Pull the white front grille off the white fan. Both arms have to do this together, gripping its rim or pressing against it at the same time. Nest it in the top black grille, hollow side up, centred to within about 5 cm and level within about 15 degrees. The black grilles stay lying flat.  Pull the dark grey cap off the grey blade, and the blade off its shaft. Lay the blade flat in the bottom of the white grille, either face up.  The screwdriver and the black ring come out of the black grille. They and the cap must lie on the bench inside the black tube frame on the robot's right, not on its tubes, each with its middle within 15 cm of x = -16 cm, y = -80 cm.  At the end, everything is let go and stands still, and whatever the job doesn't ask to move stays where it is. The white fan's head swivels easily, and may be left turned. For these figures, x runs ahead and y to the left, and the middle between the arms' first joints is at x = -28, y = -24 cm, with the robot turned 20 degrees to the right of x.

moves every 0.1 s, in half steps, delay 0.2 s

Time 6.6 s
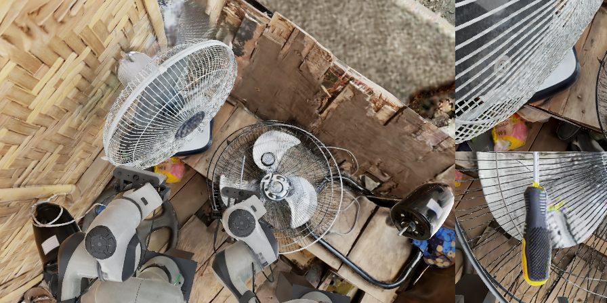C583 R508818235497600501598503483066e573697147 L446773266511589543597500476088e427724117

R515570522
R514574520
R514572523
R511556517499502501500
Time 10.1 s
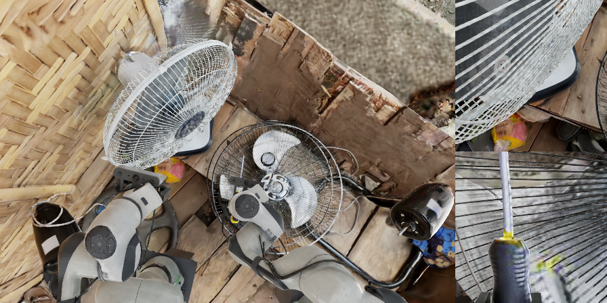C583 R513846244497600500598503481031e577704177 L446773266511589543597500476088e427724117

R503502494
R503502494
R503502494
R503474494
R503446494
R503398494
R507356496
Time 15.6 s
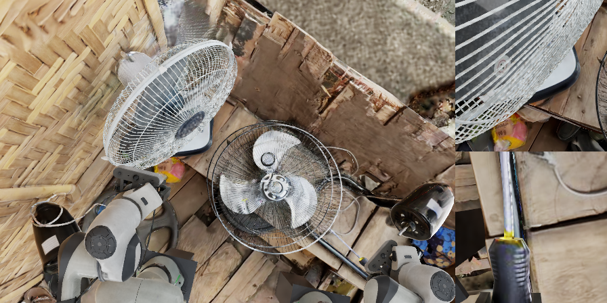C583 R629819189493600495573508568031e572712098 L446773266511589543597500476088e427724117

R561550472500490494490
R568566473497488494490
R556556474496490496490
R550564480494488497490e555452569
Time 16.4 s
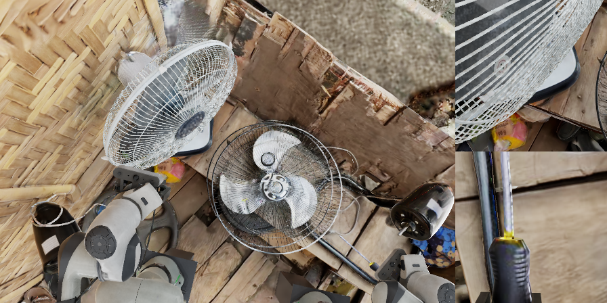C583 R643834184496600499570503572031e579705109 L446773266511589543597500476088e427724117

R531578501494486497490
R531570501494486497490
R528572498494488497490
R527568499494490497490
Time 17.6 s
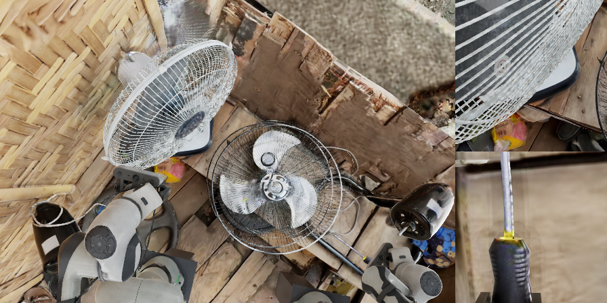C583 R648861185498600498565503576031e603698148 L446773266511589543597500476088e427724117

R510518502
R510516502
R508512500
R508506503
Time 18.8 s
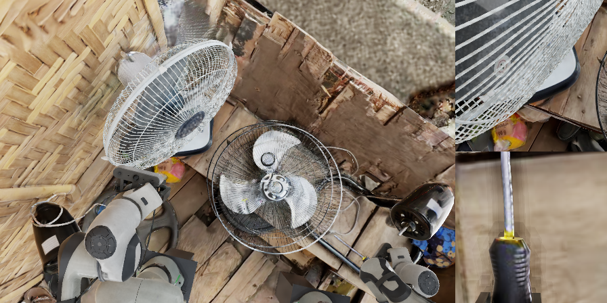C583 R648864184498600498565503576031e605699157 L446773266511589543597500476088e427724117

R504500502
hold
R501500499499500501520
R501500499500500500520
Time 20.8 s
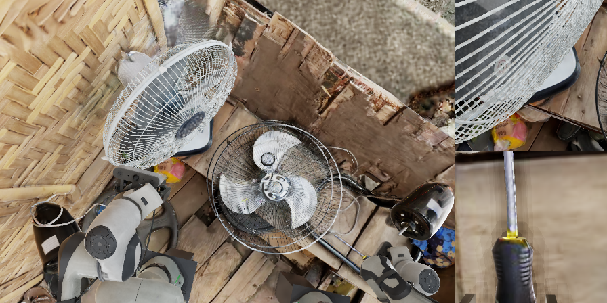C583 R649865185498600496562504578051e605699156 L446773266511589543597500476088e427724117

R484378501508510500500
R473356507514514500500
R462346509516514499500
R446344513516516499500
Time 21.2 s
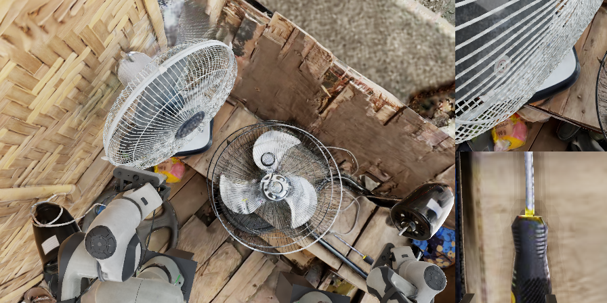C583 R650858182497599489562510578051e603697146 L446773266511589543597500476088e427724117

R432348513513518499500
R412362524510516499500
R396374536511516500500
R389406549511510500500e450586373
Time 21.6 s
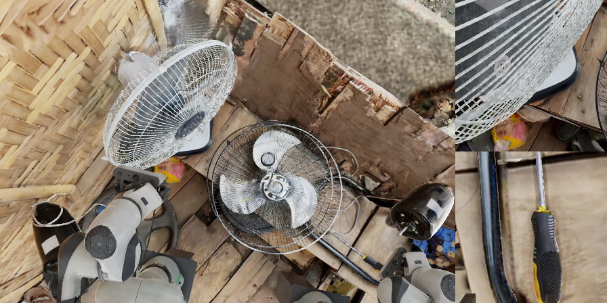C583 R646834181496599491567510573051e584703112 L446773266511589543597500476088e427724117

R388434557510506502500e485568404
R388456563508502503500
R413476551507502504500
R416484551507500504500
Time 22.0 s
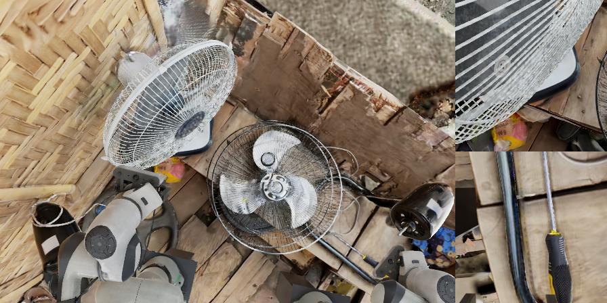C583 R636820184497600492571508570051e575712097 L446773266511589543597500476088e427724117

R413488553507498504500
R403488560507498504500
R417490549506498503500
R417492552504498504500
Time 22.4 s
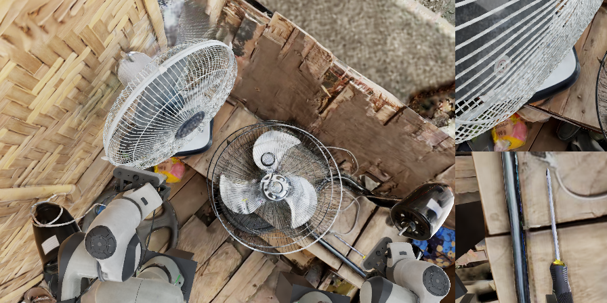C583 R625816192497600493570507571051e578714094 L446773266511589543597500476088e427724117

R413494556506498506500
R407494565506498506500e552484517
R424496556504498504500
R424498562504500504500
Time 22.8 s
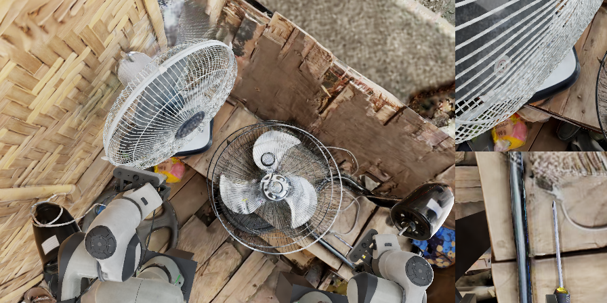C583 R614815199497600493568507573051e582713094 L446773266511589543597500476088e427724117

R422498569504502507500
R418498579504504507500
R432500565503504506500
R434502569503506506506
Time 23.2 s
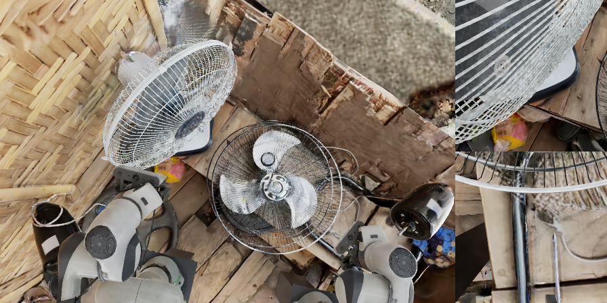C583 R605815206497600496567505574051e587711096 L446773266511589543597500476088e427724117

R431502575503508506505
R425502583504510507505
R435502568503508506500
R435504571504510507500
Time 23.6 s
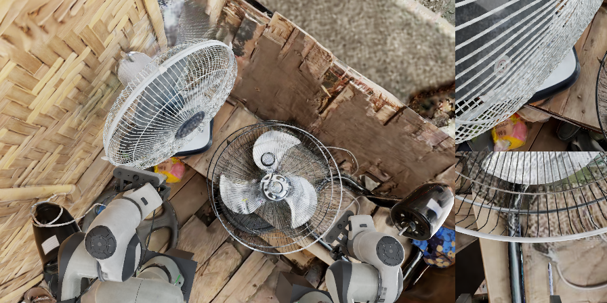C583 R598815214497600497567504574057e590707103 L446773266511589543597500476088e427724117

R433504578504512507500
R428504586505516509500
R438504571504512507500
R435506574504512507509
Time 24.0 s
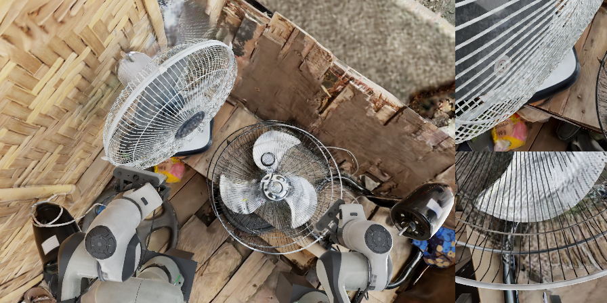C583 R591815223496600500570503572056e591702112 L446773266511589543597500476088e427724117

R433506578505514509509
R426504588507516507508
R438504571504514507500
R436506572504514507500
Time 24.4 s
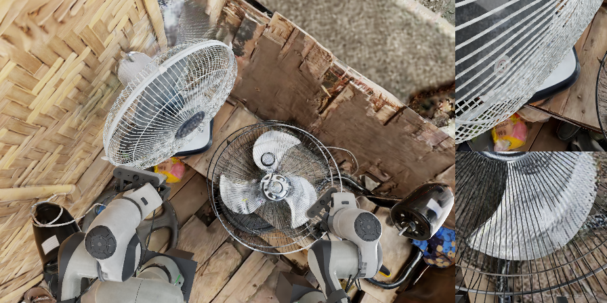C583 R583816234495600503573502568065e591699124 L446773266511589543597500476088e427724117

R433506578505514509500
R428504586508516509500
R438504571507514507500
R436504572506514506508
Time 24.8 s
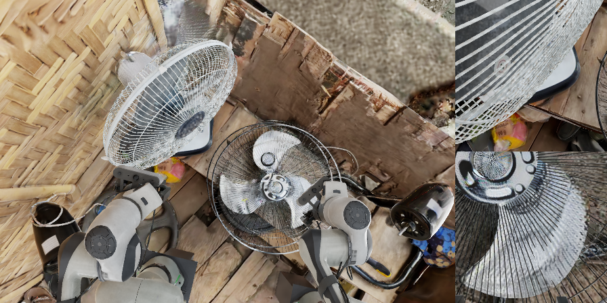C583 R577816242494600505576501565065e590697132 L446773266511589543597500476088e427724117

R432504576505514509508
R426504585508516509507
R438502571505514509500
R436504572505514509505
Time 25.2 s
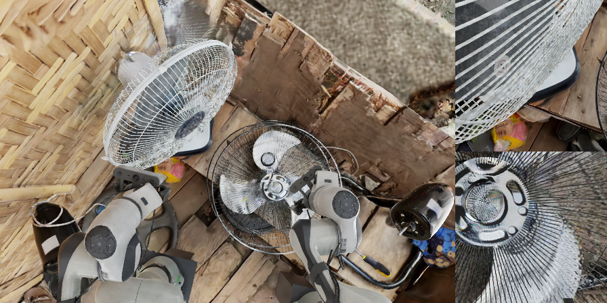C583 R571817252494599508579500561073e588696141 L446773266511589543597500476088e427724117

R433504578505516509505
R429502582507516507500
R436502569507514507500
R439504564507512507500
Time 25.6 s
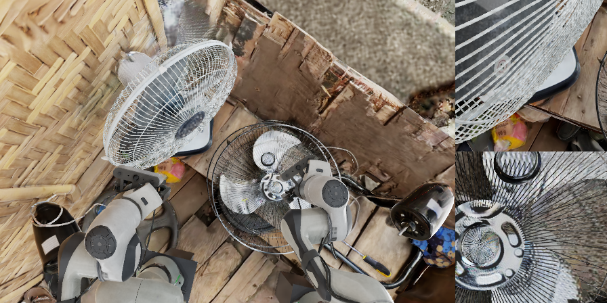C583 R564818262493599512582499558078e586696150 L446773266511589543597500476088e427724117

R449502557506512506500
R454500553506512506500
R458498546506510506500
R461498540504508504500
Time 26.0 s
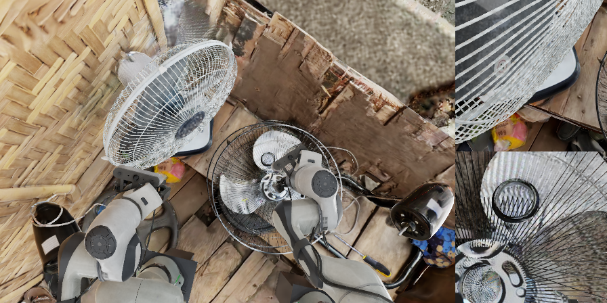C583 R557819270492599514584499554078e584697158 L446773266511589543597500476088e427724117

R465498533504508504500
R468496530504508504500
R471496528504508504500
R473496526504508504500
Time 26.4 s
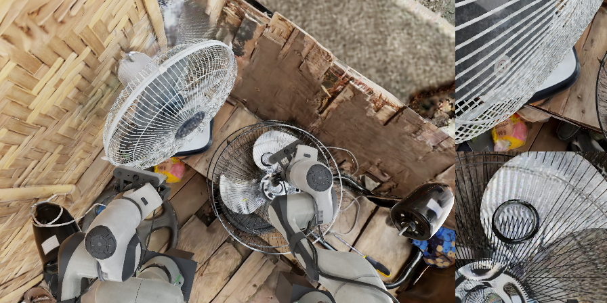C583 R553819275491598515586500552078e583698163 L446773266511589543597500476088e427724117

R473496526506508503500
R474496522506506503500
R476496518504504502500
R480496514
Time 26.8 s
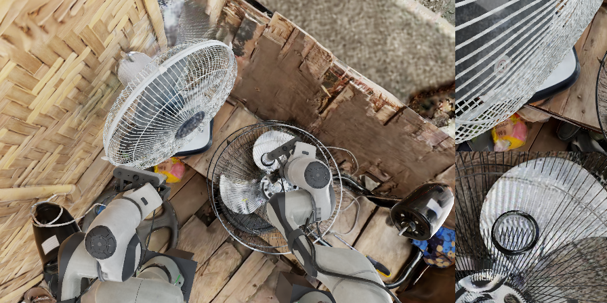C583 R552819278491598516587500550078e582699165 L446773266511589543597500476088e427724117

R484496512
R486496511503504503500
R487496510503504503500
R487494510503504503500
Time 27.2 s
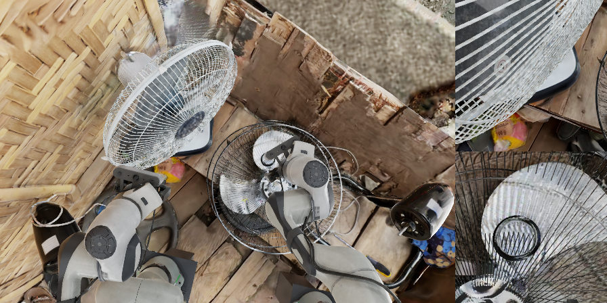C583 R551820279490598517587500550078e582699166 L446773266511589543597500476088e427724117

R487494510503504503500
R487494510503504503500
R487494510503504503500
R487494510503504503500
R486496508
R489498505
R491500503
R496500501
hold
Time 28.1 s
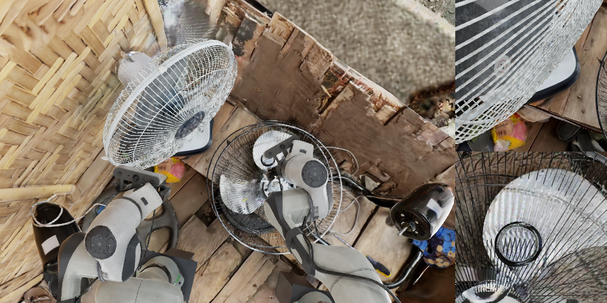C583 R549819280490598518587500549078e582699166 L446773266511589543597500476088e427724117

hold
R494516508501502501500
R490534513504502502500
R487560521507502504500
R484582524507500504500
R485594525508500506500
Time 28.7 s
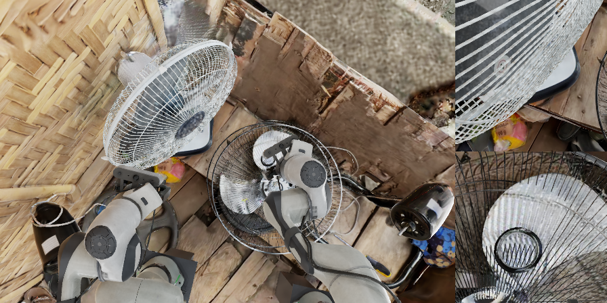C583 R548821281490598520587500548078e581700168 L446773266511589543597500476088e427724117

R484592524507498504500
R488568517506498503500
R488554511503496503500
R488540511503494503500
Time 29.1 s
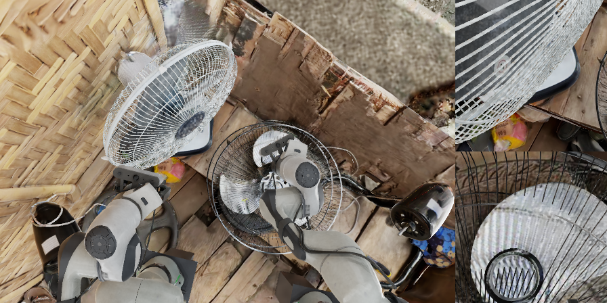C583 R546834286488596524589500546078e579704177 L446773266511589543597500476088e427724117

R488528511503494503500
R490526510503494503500
R491524508501494501500
R493522507501494501500
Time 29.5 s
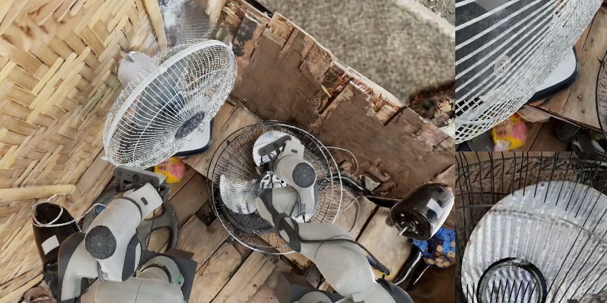C583 R545841287487596525589500546078e578707183 L446773266511589543597500476088e427724117

R493520507501492501500
R494514506501492501500
R494514506501494501500
R496514504500494500500
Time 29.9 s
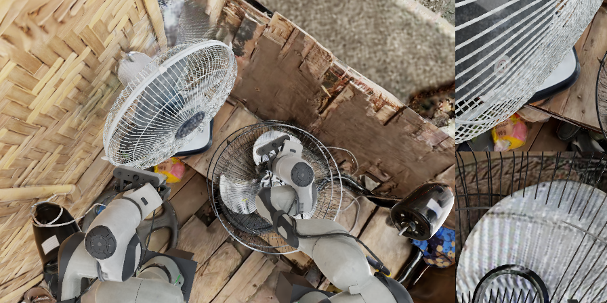C583 R544844288487596525589500546078e577709186 L446773266511589543597500476088e427724117

R496514504500494500500
R496510504501494501500
R497506503503494500500
R497502500503494500460
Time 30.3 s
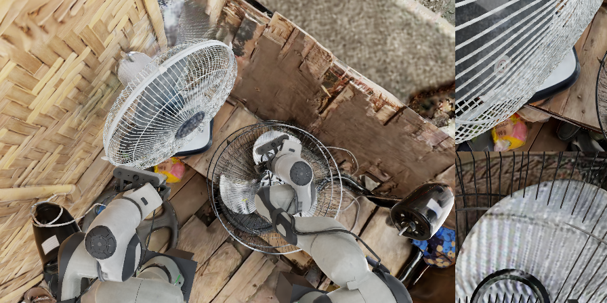C583 R544847289487596525589500546078e577710188 L446773266511589543597500476088e427724117

R496498498500494500460
R497498497500494500460
R497500494500494500460
R497500491500494500460
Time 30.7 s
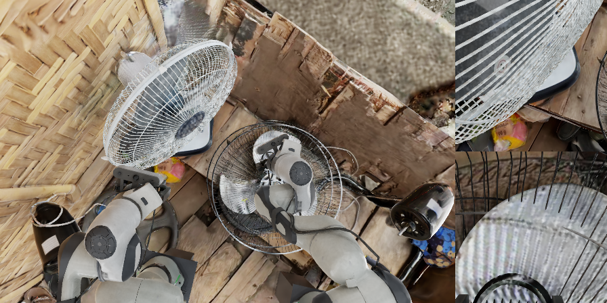C583 R544847290487596526589500546058e576710189 L446773266511589543597500476088e427724117

R499500493500494500460
R499500493500494500460
R499500493500494500490
R499500493500494500490
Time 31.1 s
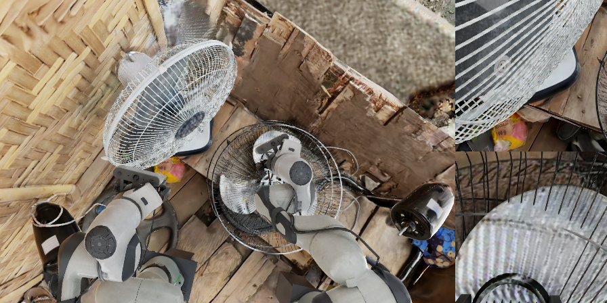C583 R544847290487596526589500546057e576710189 L446773266511589543597500476088e427724117

R499500493500494500490
R499500493
R499500493
R502500493
R503500494
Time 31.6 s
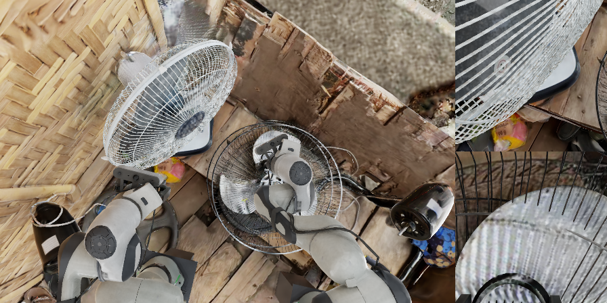C583 R543847290486596526588500547057e576710189 L446773266511589543597500476088e427724117

R504500496
R504500496
R504500496
R504500496
R504500496
R504500496
R504500496
R504500496
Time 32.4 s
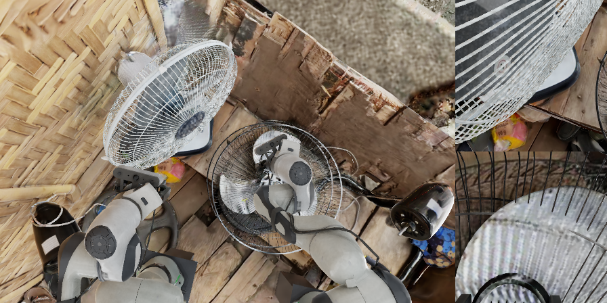C583 R543847290486596526588500548057e576710189 L446773266511589543597500476088e427724117

R504500496
R504500496
R504500496
R504500496
R504500496
R504472496
R504446496
R502416496
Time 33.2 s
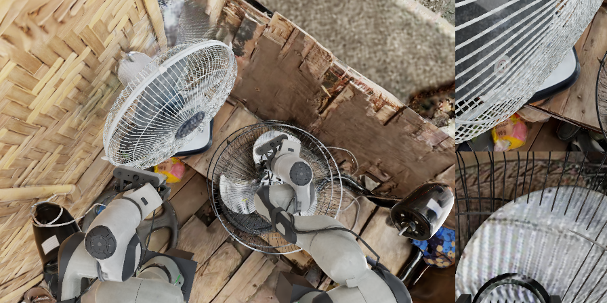C583 R543847290486596526588500548057e577710188 L446773266511589543597500476088e427724117

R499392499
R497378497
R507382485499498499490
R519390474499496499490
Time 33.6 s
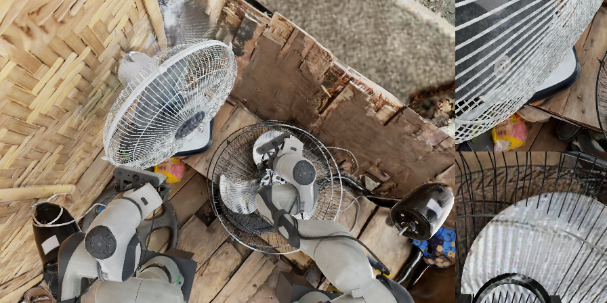C583 R544839289485596525588501548057e578707183 L446773266511589543597500476088e427724117

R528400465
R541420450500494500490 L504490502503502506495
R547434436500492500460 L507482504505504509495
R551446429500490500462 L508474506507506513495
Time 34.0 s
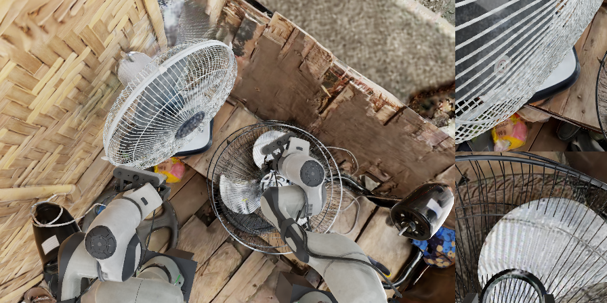C583 R546824286485596524587501550043e581701172 L446773266511589543597500476088e427724117

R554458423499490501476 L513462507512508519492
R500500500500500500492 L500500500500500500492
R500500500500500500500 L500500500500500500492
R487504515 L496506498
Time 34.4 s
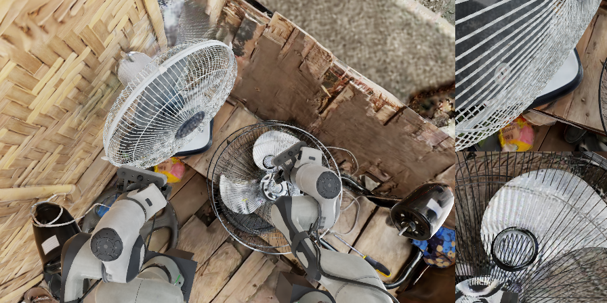C583 R554819277484596523584501554000e583698161 L447771267508589546596505474079e428724117

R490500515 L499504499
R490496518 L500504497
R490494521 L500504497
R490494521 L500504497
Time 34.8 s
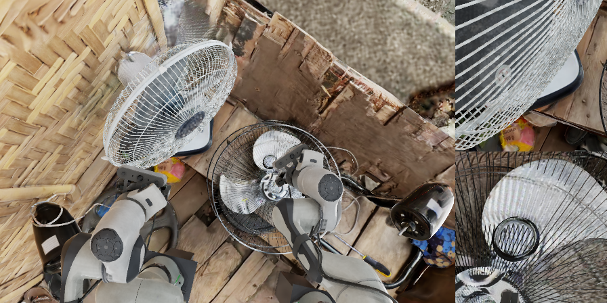C583 R555820275484596522584502554000e584698160 L447771267508589546597505474075e428724117

R485504525503502500540 L500504497
R480516531503504500540 L500504497
R474532539503506500540 L500504497
R467546546503506500540 L500504497
